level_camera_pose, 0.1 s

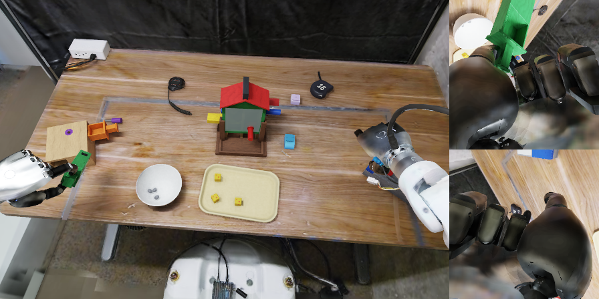R 360 661 386, 23 93 27, 11 26 -96, 35, tips 3 -135 244, 3 -180 244, 13 -139 144, 30 -147 140, 45 -146 122. L -368 668 321, 35 82 45, 44 -57 69, 14, tips -36 147 235, -38 170 235, -17 145 149, 0 151 138, 18 158 128. Camera 900, 0 86 52, 100 0 0
R590665346523593527511526404035t500500500i500500500m500500500r500500500l500500500 L408667330535582545544443569014t500500500i500500500m500500500r500500500l500500500

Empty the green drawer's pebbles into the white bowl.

R590665346523593527511526404036t500499500i500501500 L405670329524583550555445564001
